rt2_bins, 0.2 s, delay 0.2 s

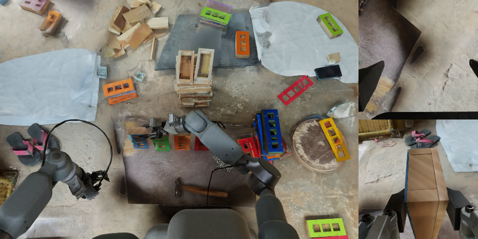R 509 242 256, 1 88 -48, 100 -1 1, 40. L 233 389 333, -12 -23 -97, -62 78 -10, 100. Camera 72 49 1513, 37 1 -93, -1 -100 -1

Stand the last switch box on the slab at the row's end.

0 128 128 128 128 128 128 255 128 128 128 128 128 128 0
